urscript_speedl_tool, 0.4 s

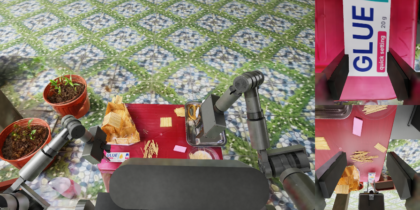R 170 758 501, -34 94 2, -3 1 -100, 42. L -246 961 490, 36 93 -2, -3 -1 -100, 32. Camera 987, 0 76 65, 100 0 0

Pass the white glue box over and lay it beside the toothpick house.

speedl(in_tool([0.000, 0.000, 0.000, 0.00, 0.00, 0.00]), a=5) # right
rq_move(120) # right
speedl(in_tool([-0.032, 0.001, -0.012, 0.01, -0.02, 0.01]), a=5) # left
rq_move(163) # left
